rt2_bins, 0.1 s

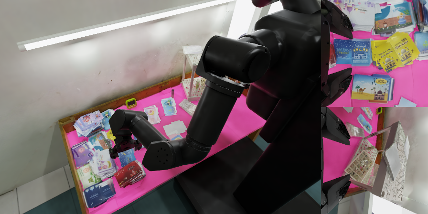R 263 -217 206, 80 14 -58, 16 -99 -2, 82. L 273 477 8, 17 -3 -99, -13 -99 1, 82. Camera -261 588 919, 59 -34 -73, -50 -86 0

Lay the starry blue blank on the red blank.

0 128 128 128 128 128 128 0 129 129 127 128 128 128 1
